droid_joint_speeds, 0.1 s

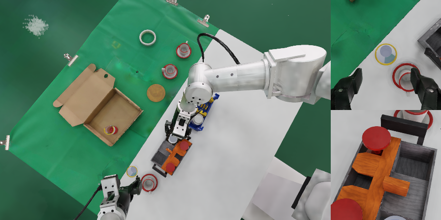R joints 65 7 -156 44 80 -64 7, 360 70 75, -13 48 -87, 97 26 0, 41. L joints -68 -52 147 -72 -73 74 -58, 425 321 160, 12 -13 -98, -71 -70 0, 71. Camera 402 84 886, 8 -13 -99, -83 -55 0

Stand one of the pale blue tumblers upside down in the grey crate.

[-0.06, 0.06, 0.00, 0.10, -0.01, 0.09, -0.01, 0.54, 0.00, 0.00, 0.00, 0.00, 0.00, 0.00, 0.00, 0.39]
